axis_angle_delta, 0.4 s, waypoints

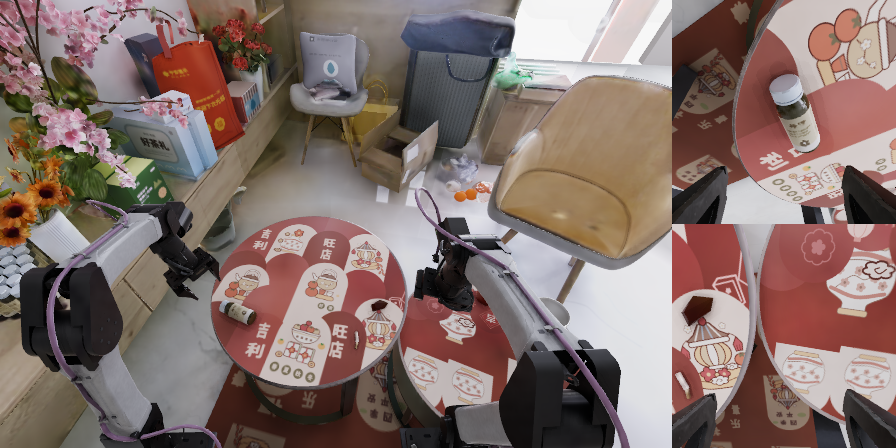R 270 -302 161, 17 1 -99, -28 -96 -6, 72. L 332 269 132, -6 -26 -96, 73 -67 13, 63. Camera -98 -53 813, 69 -2 -72, -2 -100 1

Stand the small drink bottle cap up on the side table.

right position: -1.4 -12.0 4.3; rotation: -0.41 -0.49 -0.77 13.2; gripper: 7.9
left position: -0.2 -2.9 -4.7; rotation: -0.24 0.59 0.77 22.5; gripper: 6.2
